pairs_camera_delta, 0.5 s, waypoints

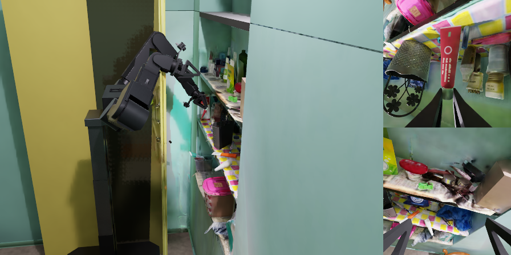R 12 -223 1484, 92 30 25, 24 7 -97, 99. L 82 -119 2085, 58 80 -16, 43 -14 89, 14. Camera 758, 0 -94 -34

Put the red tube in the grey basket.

L: position x=+11 y=-12 z=-42 rotation rx=+3.2 ry=+18.1 rz=-12.1 grip=-14
